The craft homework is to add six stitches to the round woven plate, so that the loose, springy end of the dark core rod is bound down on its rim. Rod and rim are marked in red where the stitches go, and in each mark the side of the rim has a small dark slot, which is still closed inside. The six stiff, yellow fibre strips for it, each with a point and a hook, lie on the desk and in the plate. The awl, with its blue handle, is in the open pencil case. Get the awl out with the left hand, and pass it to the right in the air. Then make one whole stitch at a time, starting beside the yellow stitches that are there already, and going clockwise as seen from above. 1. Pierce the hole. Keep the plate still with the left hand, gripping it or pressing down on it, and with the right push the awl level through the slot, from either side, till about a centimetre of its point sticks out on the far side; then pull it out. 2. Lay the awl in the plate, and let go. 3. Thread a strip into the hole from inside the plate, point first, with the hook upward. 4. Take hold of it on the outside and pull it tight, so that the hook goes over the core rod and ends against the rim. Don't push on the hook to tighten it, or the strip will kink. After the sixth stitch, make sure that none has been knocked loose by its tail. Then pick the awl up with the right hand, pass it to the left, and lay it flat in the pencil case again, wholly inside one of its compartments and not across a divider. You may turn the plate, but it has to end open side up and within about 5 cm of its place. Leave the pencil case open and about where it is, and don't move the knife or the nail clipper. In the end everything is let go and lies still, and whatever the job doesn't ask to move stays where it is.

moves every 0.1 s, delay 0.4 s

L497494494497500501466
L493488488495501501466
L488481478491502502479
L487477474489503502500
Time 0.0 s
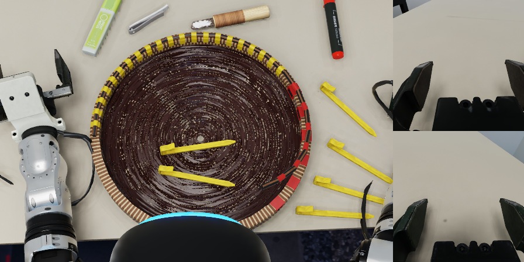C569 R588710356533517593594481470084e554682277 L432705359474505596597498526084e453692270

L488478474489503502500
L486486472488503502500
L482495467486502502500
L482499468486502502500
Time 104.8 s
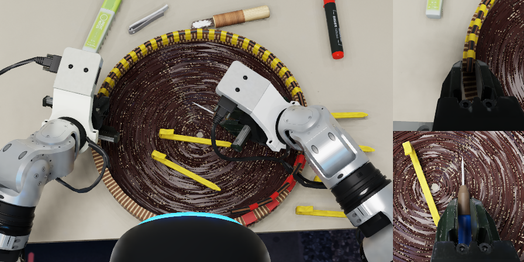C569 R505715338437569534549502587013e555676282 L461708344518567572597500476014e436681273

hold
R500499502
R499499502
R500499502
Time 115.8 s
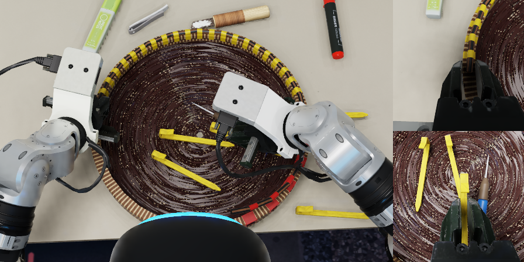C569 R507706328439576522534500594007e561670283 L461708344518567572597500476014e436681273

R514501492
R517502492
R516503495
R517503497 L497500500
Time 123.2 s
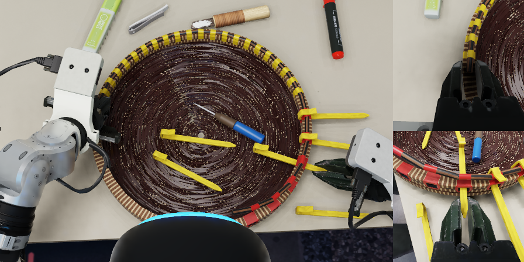C569 R537708316418550530534499594007e573672257 L461708343518567572597500475014e436682273

R513500495
R513499495
R509499497
R507499498
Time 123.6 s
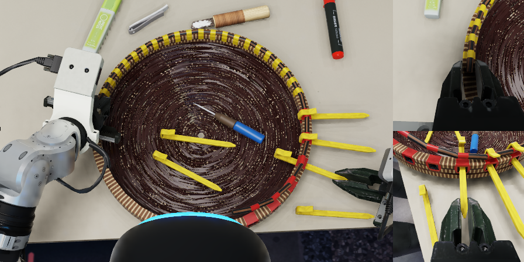C569 R544709314415542532535500594007e572674256 L461708343518567572597500475014e436681273

R508499497
R509499497e504494503
R507499498e504493503
R506499498
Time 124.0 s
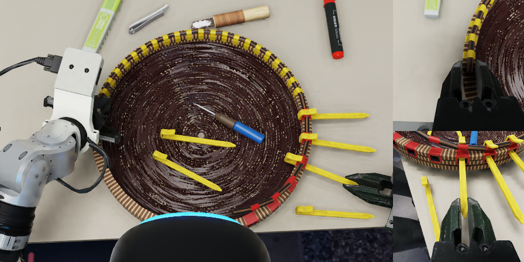C569 R548709312415542532535500594007e572674256 L461708343518567572597500475014e436681273

R505500498
R505500498
R504499499
R502499500
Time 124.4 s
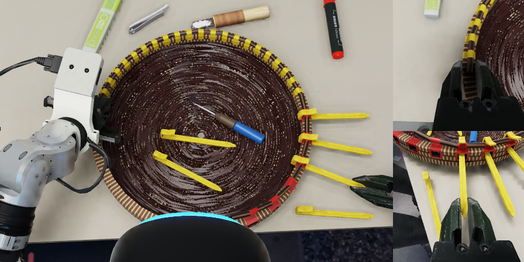C569 R550709311415542532535499594007e573673256 L461708343519567572597500475014e436682273

hold
hold
hold
hold
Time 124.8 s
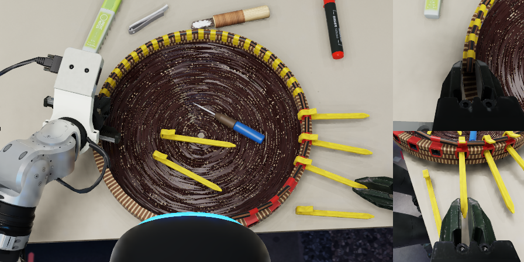C569 R551709311415541532535500594007e573672256 L461708343519567572597500475014e436682273

hold
hold
R501500500500500500520
R501500500500500500520
R500500500500500500515
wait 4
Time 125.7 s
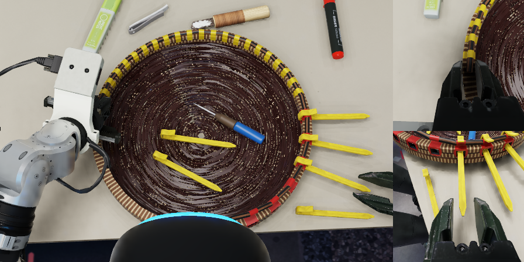C569 R551709311415542532535500594024e573672256 L461708343519567572597500475014e436682273

R497492502500499500500
R494484503499498499500
R485476508498496497500
R477473513498495496500
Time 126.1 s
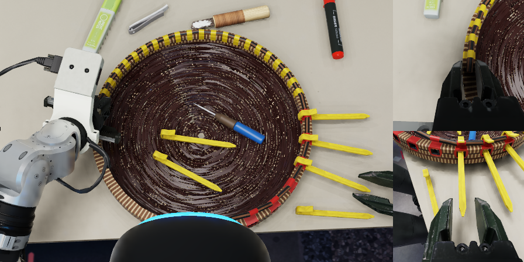C569 R551709311415542532535500594025e573672256 L461708343519567572597500475014e436682273

R473474515498495495500
R470482517497497495500 L499500499500499500490
R467489519496499494500 L499500497500498500490
R465494521496500493500 L498500496500496500490
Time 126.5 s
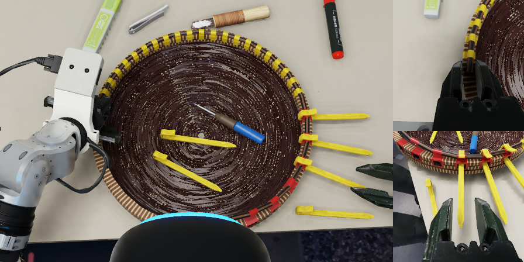C569 R548703313415544528531500595025e575668257 L461708343519567572597500475014e436682273

R466500520496501491500 L499500495500496500490
R466504520496503491500 L499499495500497500490
R465507520495504491500 L500500495500497500490
R477507514496503493500 L501500496
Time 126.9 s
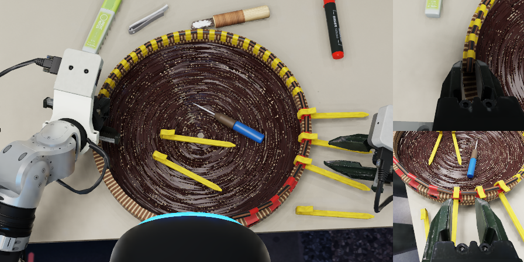C569 R537696319416550524527500596025e576664261 L461708343517567572597500477014e436682272

R480511513497505493500 L501500498
R481514514498507493500
R478512515498507494500
R483511513499507494500
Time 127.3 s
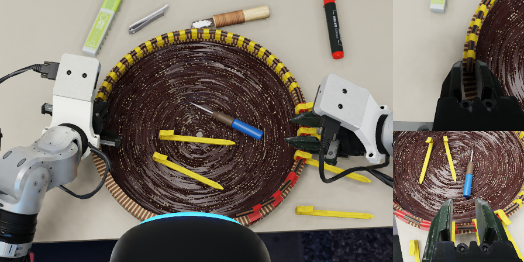C569 R525695327422558523529501596025e573664270 L460708342514567573598500481014e437683271

R488509511499505495500
R489507509500504496500
R492506509500504497500
R494506508501504497500
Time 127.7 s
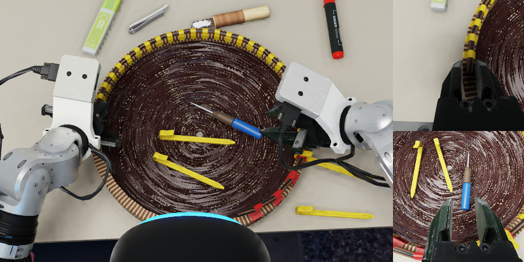C569 R518700331427563526535502593025e569667276 L460708341513567573598500482014e437684271

R494504508501504498500
R494503508501503498500
R494502508501503498500
R495503508501503498500
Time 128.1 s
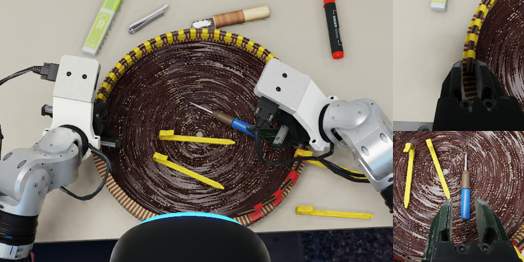C569 R514703333431567528540503592025e566668279 L460708341513567573598500482014e437684271

R496501506
R498499505
R499498504
R498497504
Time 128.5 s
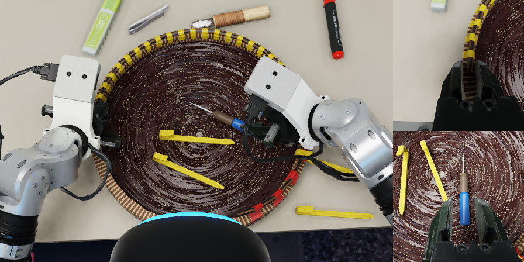C569 R512705334433568530543503590025e564669280 L460708341513567573598500482014e437684271

R498497504
R499498503
hold
hold
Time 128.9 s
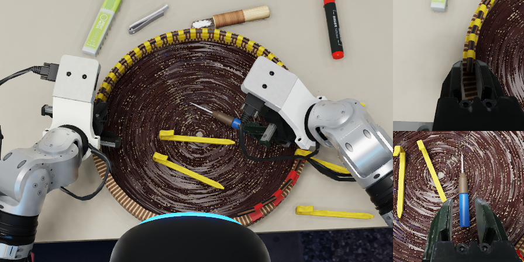C569 R512705335434568531544503590025e563670281 L460708341513567573598500482014e437684271

hold
hold
R498505501
R496511502500499500500
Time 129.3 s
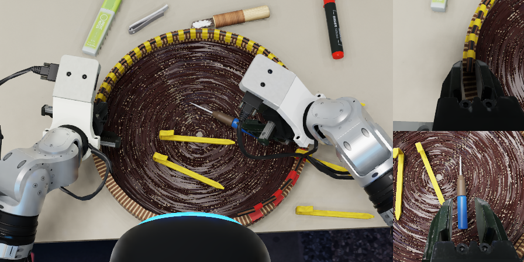C569 R511705336434568532544501590025e562670281 L460708341513567573598500482014e437684271

R491520503
R489526504500497500500
R488523505
R490519505
R492512504
R494508503
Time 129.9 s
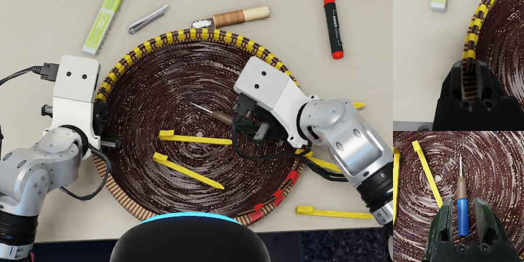C569 R509709336434568531544501590025e560672282 L460708341513567573598500482014e437684271

R497504501500500499475
R498502500500499500475
R499501499500499500487
R499501499500499500488
